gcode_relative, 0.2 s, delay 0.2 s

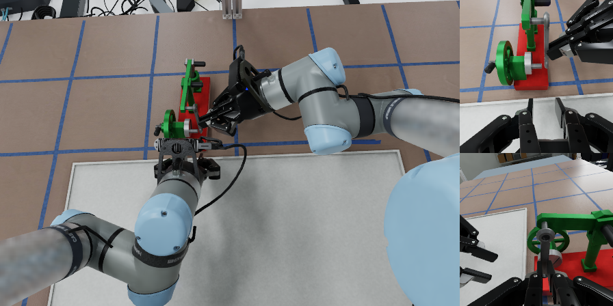R 563 71 111, -3 83 -55, 99 -5 -14, 10. L 471 96 104, 67 -3 -74, -6 -100 0, 33. Camera 176 -4 792, 41 2 -91, -2 -100 -4

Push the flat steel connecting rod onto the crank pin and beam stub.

T1 G91 G1 X0.0 Y0.3 Z-0.2 A0.0 B0.0 C0.0 S0.2
T2 G91 G1 X0.0 Y0.0 Z0.0 A0.0 B0.0 C0.0 S33.5
